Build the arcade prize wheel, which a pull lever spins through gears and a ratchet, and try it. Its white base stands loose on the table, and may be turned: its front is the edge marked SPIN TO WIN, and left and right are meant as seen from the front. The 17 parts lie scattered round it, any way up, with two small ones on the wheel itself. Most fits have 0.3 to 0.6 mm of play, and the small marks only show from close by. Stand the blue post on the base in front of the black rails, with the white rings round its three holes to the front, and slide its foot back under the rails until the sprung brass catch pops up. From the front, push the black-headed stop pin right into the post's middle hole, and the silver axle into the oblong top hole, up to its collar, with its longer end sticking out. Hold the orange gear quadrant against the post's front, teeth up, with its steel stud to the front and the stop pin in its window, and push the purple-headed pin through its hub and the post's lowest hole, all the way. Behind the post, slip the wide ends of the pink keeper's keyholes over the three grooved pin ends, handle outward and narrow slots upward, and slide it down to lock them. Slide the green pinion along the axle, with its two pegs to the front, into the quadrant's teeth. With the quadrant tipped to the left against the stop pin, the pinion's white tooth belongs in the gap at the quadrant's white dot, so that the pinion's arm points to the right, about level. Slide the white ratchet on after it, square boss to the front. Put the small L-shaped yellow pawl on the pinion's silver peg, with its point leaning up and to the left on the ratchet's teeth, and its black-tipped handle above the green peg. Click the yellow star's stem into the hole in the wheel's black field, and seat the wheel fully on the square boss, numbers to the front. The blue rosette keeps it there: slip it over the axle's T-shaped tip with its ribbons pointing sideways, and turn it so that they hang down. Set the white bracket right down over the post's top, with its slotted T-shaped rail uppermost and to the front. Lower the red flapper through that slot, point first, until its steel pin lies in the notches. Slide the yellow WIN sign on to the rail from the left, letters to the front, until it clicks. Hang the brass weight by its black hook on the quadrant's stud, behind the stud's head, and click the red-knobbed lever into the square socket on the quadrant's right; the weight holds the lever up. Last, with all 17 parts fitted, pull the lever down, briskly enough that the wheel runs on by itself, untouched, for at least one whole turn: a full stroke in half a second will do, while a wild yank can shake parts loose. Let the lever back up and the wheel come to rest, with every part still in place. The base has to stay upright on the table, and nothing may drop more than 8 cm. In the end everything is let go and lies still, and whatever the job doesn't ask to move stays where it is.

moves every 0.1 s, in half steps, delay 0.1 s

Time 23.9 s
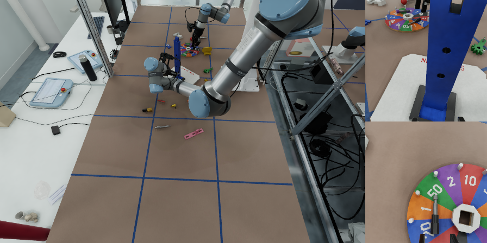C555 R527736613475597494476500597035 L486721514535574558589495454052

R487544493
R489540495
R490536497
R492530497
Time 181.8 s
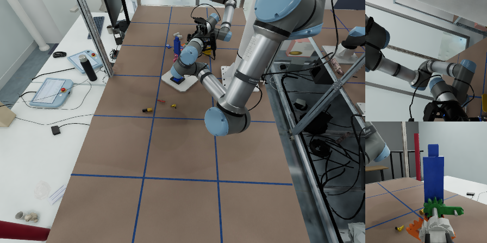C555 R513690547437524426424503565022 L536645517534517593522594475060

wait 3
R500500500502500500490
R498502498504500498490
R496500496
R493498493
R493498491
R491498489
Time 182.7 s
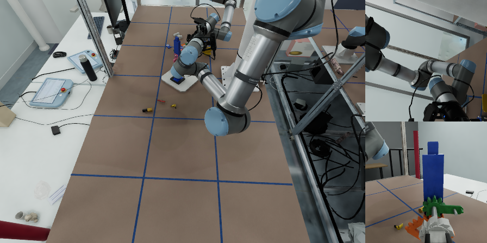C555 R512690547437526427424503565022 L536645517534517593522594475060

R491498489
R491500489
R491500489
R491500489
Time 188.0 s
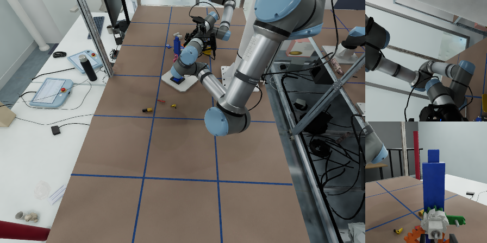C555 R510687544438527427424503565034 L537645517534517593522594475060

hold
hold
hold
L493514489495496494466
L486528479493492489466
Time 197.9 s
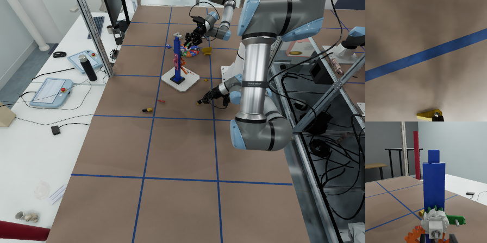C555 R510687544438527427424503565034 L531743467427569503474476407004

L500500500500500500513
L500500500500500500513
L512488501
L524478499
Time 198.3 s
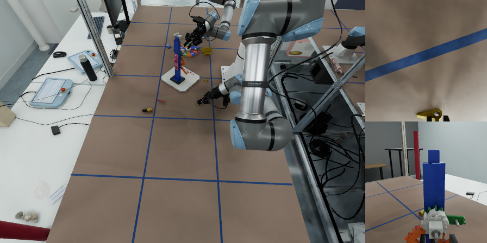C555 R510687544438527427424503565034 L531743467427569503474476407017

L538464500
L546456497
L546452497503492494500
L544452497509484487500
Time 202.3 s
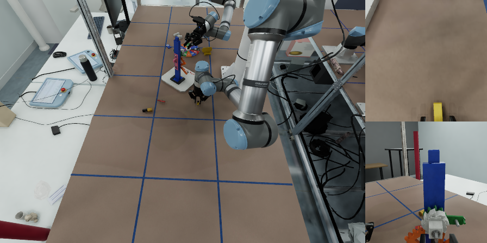C555 R510687544438527427424503565034 L530745467500600504596501472032

L502514502
L504508502500500500468
L504504500500500500468
L504502500500500500468
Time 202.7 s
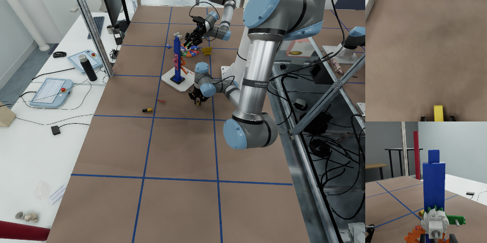C555 R510687544438527427424503565034 L530747468500600504596501472032

hold
L502500500500500500483
L502500498500500500489
L500500498500500500489
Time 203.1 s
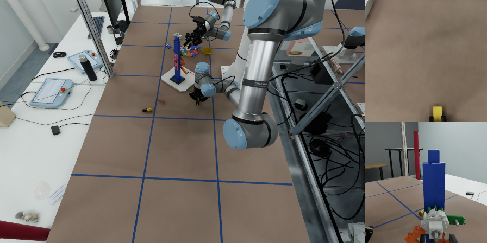C555 R510687544438527427424503565034 L530747468500600504596501472011

L500480498500500500489
L500462498
L502438498500504500490
L502420498500508500490
L511428489500530500490
L518440482500548500490
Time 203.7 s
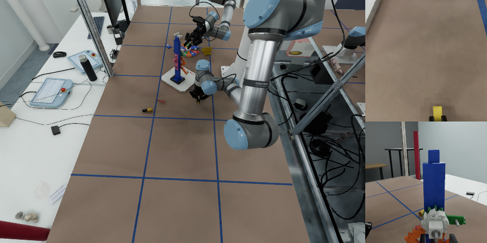C555 R510687544438527427424503565034 L531741467500600504596501471011

L531460473498574500490
L538478464498594500490
L542492463498598500490
L542500463500596498490
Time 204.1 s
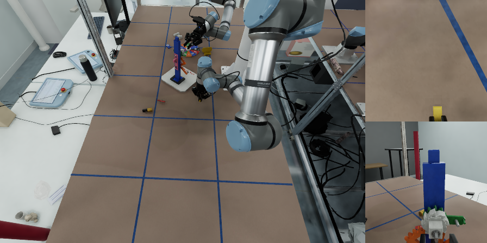C555 R510687544438527427424503565034 L534736465501600503584500446011

L535516470500580498490
L528528477500564498490
L518542484500542500490
L511554491500526500490
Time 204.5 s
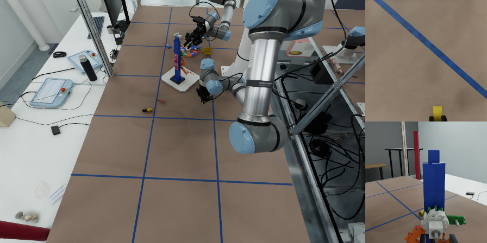C555 R510687544438527427424503565034 L538737461503600502561500421011

L505554493500514500490
L502548498500508500490
L500538500
L498530502
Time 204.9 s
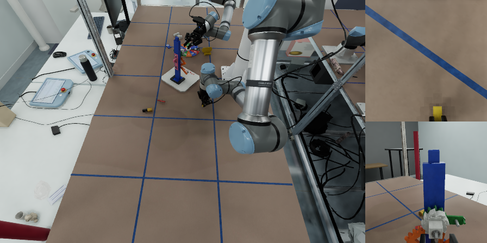C555 R510687544438527427424503565034 L539743460503600501554500416011

L498520502
L498512502
L498506502
hold
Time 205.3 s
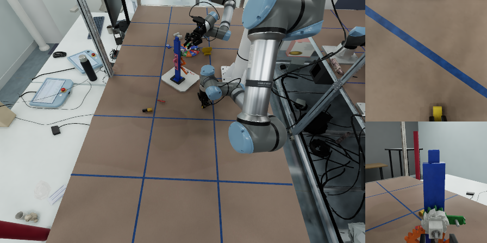C555 R510687544438527427424503565034 L539746460503600501554500416011

hold
hold
hold
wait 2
L500498500500500500514
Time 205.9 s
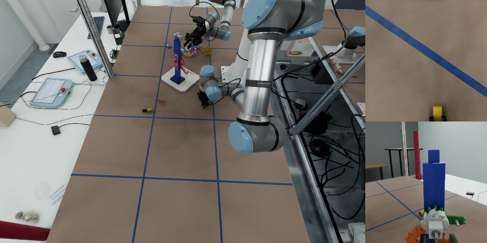C555 R510687544438527427424503565034 L539747460503600502553500415011

L500498500500498500512
L500498500500498500512
L500498500500498500512
L500480498
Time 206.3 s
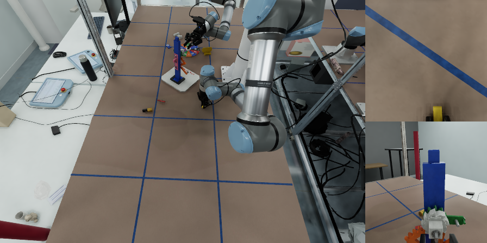C555 R510687544438527427424503565034 L539746460503600502554500416021

L500460496
L500440496
L497424494
L498428496500502500509
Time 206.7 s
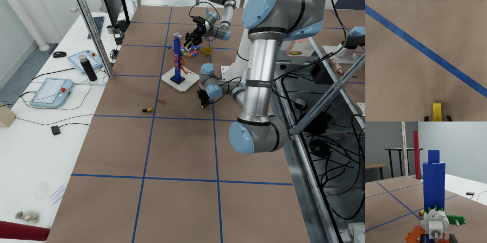C555 R510687544438527427424503565034 L539742460503600502554500416023

L498434496500502500509
L498454496500502500509
L500470498498500500509
L500484498
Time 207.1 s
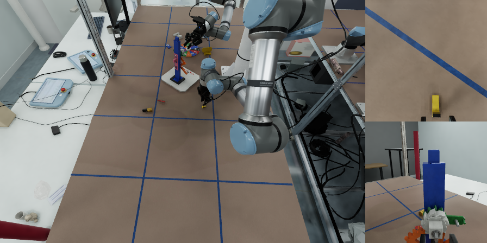C555 R510687544438527427424503565034 L539734460503600502554500416032

L500494498
hold
hold
hold
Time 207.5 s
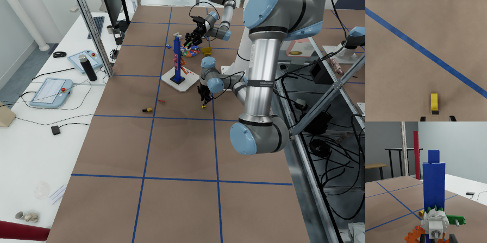C555 R510687544438527427424503565034 L539733459503600501554499416032

hold
L500518502500502502500
L500536502500504502500
L502548502
L504556502500504502500
L504556502
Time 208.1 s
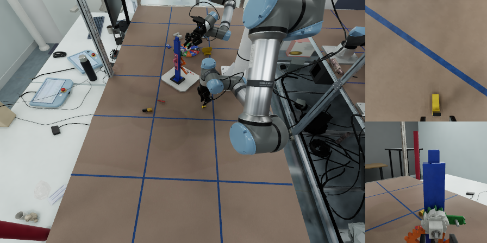C555 R510687544438527427424503565034 L538736460502600501553500415032

L504556502
L504550502
L504544500
L504538500
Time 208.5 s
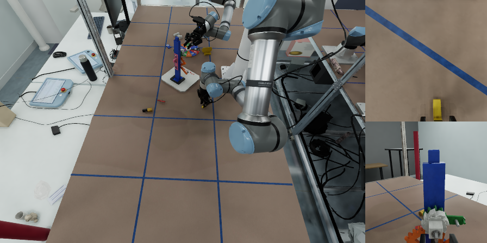C555 R510687544438527427424503565034 L539742460501600501553500415032

L504532500
L504524500
L504516500
L502510500500502500468
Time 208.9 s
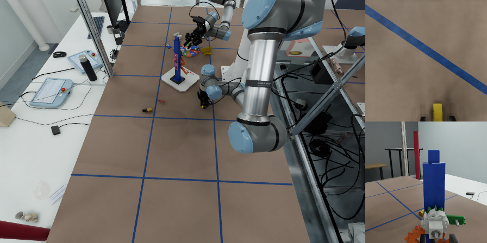C555 R510687544438527427424503565034 L539746460501600501553500415032

L502506500500502500468
L502504500500502500468
hold
L502500500500500500482
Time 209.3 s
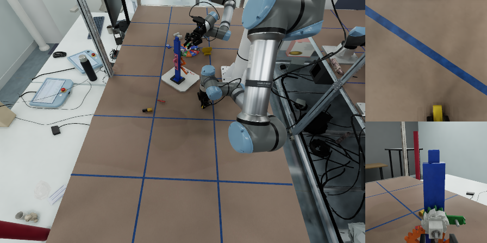C555 R510687544438527427424503565034 L539747460501600501552500415014

L502500500500500500489
L502500500500500500489
L500480500500500500489
L500460500
L500440498
L498424498
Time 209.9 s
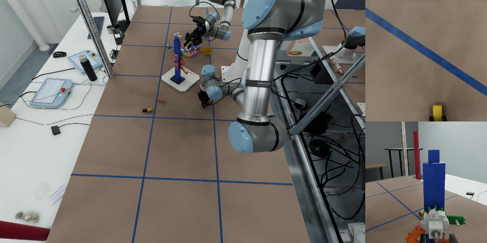C555 R510687544438527427424503565034 L539745460501600501552500414011

L498432496
L498444496500496498490
L498478496
L498508496500494496490
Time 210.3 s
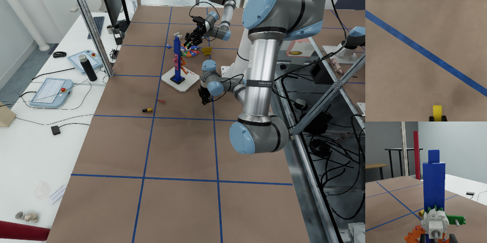C555 R510687544438527427424503565034 L539738460501600501552500414011

L498534498
L498550498
L498550500
L500546500
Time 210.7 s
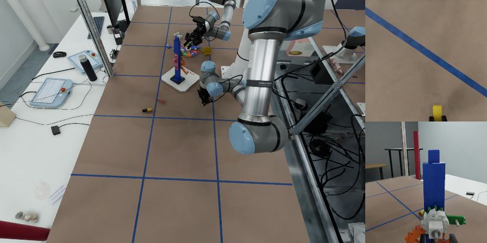C555 R510687544438527427424503565034 L539741460503600501553499415011

L500536500
L500528500
L498518500
L498510500
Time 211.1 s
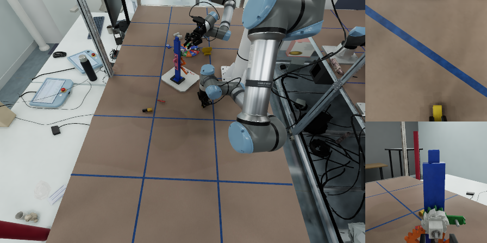C555 R510687544438527427424503565034 L539746460503600501553499416011

L498504500
hold
hold
hold
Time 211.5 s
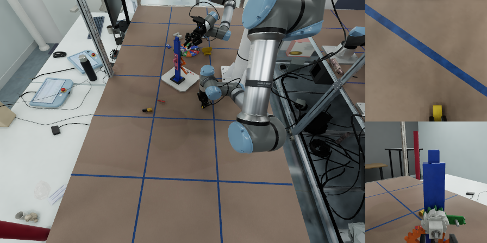C555 R510687544438527427424503565034 L539747460503600501554499416011

hold
L500498500500500502514
L500498500500500502512
L500498500500500502512
L502500500500500500512
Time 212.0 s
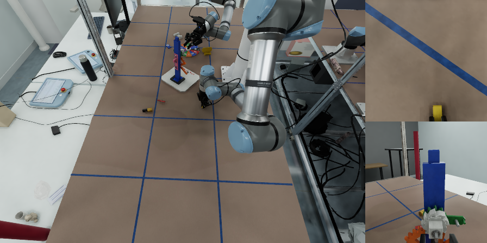C555 R510687544438527427424503565034 L539747460502600501554500416015

L502486498
L500472498
L500456498
L498444498
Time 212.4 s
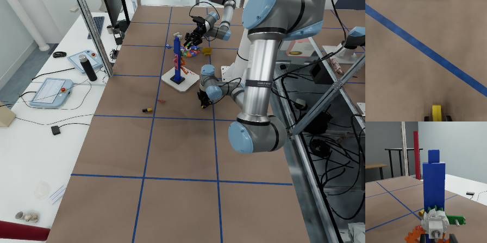C555 R510687544438527427424503565034 L539745460502600501554500416023

L496436498
L498434498
L498442498500500500509
L498452496500500500509
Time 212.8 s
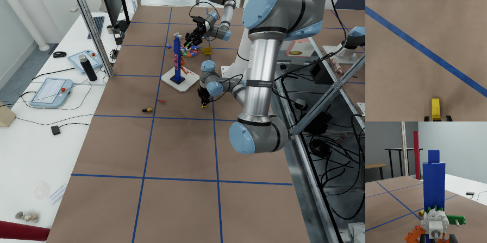C555 R510687544438527427424503565034 L539738460502600501554500416023

L498468496500500500509
L498480498500500500509
L498490498
L498494498
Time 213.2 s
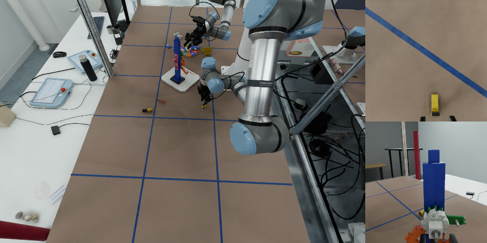C555 R510687544438527427424503565034 L539734460502600501554500416032

hold
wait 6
L502520502502502500500
L502538502
L502550502
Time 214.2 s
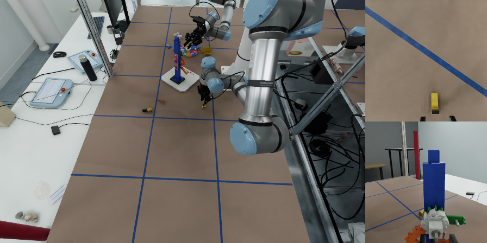C555 R510687544438527427424503565034 L538733460502600501554500416032

L502558502502504500500
L502556502
L502554504
L502548504
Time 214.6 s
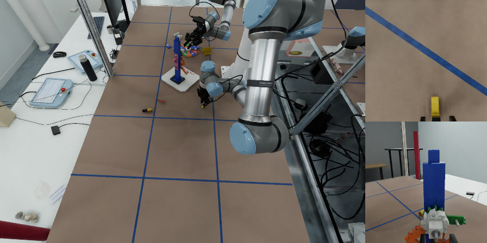C555 R510687544438527427424503565034 L539740459503600502553500415032

L502542504
L502536504
L502530504
L502522504
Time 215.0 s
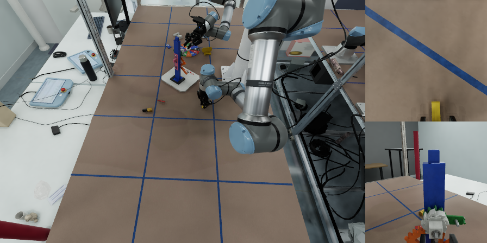C555 R510687544438527427424503565034 L539745459503600502552501415032

L502514504
L502508504500500500468
L502504504500500500468
L502502504500500500468
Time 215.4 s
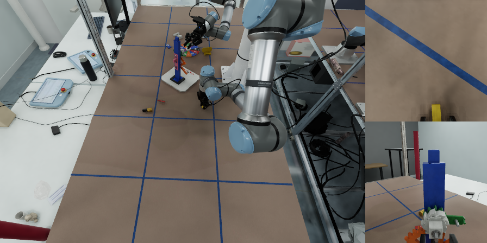C555 R510687544438527427424503565034 L539747460503600502552501415032

hold
L500500502502500500482
L500500500500500500489
L500500500500500500489
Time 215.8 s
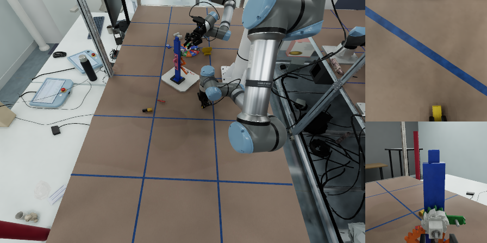C555 R510687544438527427424503565034 L539747460503600503552501415011

L500500498500500500489
hold
L500480498
L500460498
L500440498
L498424500
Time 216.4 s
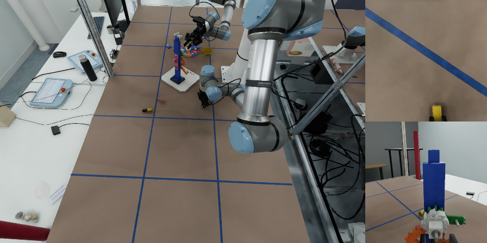C555 R510687544438527427424503565034 L539745460503600503552501415011

L498432500
L500444498498498500490
L500480498
L500510498
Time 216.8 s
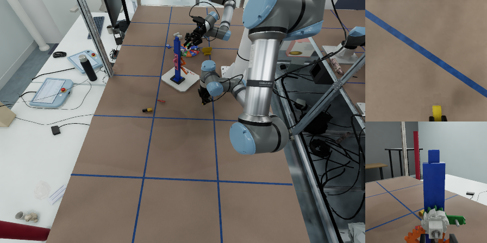C555 R510687544438527427424503565034 L539738460503600502552501415011

L500536498
L498552498
L500552502
L498546502
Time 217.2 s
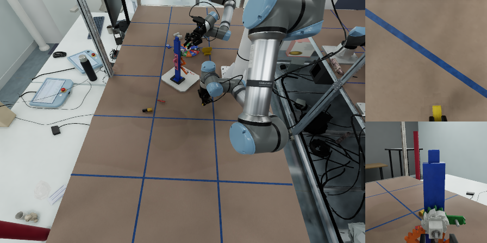C555 R510687544438527427424503565034 L539740460503600502553500415011

L500538502
L498530502
L500520502
L498512502
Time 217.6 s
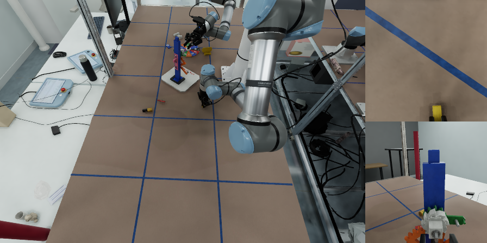C555 R510687544438527427424503565034 L539745460503600502553500415011

L500506502
hold
hold
hold
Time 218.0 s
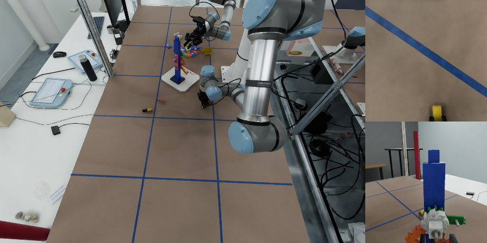C555 R510687544438527427424503565034 L539747460503600502553500415011

hold
L498500502500498500514
L498500502500498500512
L498500500500498500512
L500500500500500500512
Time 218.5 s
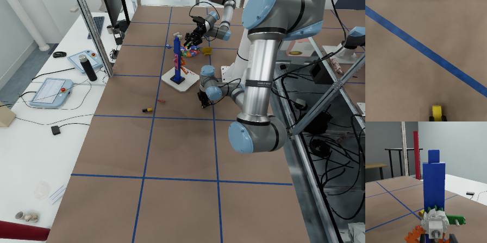C555 R510687544438527427424503565034 L539747460503600502553500415015

L500486498
L500472498
L500454496
L497440494
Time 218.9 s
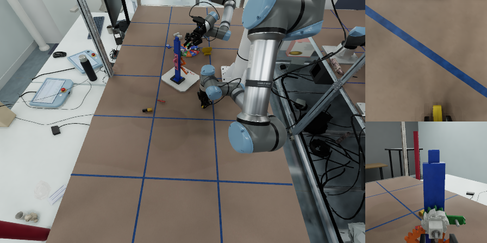C555 R510687544438527427424503565034 L539746460503600502553500416023

L497434494
L497432494
L498440496500500500509
L498450498500500500509
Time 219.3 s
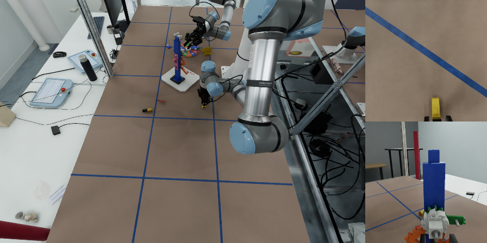C555 R510687544438527427424503565034 L539738460503600502553500415023

L498466498500500500509
L498478498500500500509
L500488498
L500494498
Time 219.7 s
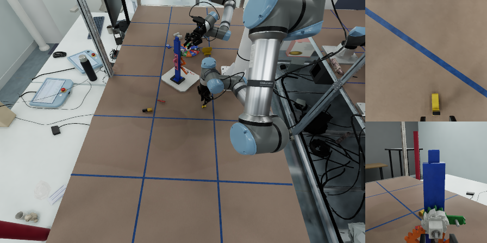C555 R510687544438527427424503565034 L539734460503600502554500416032

hold
hold
hold
hold
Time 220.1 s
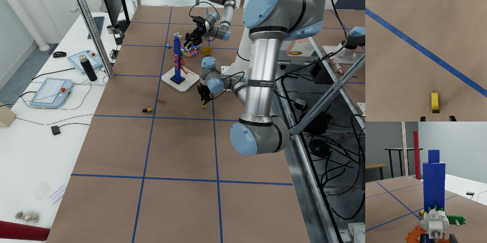C555 R510687544438527427424503565034 L539733460503600502553500416032

hold
L500520502
L502538502
L502550502
L504556504502500500500
L505556506
L505554506
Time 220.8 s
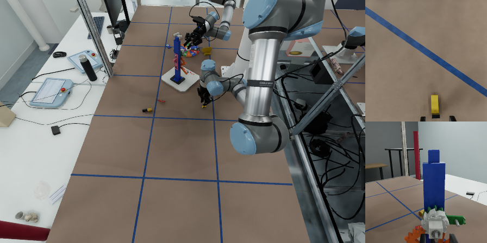C555 R510687544438527427424503565034 L539738459503600502553500415032

L502548504
L502542504
L502536504
L502530504
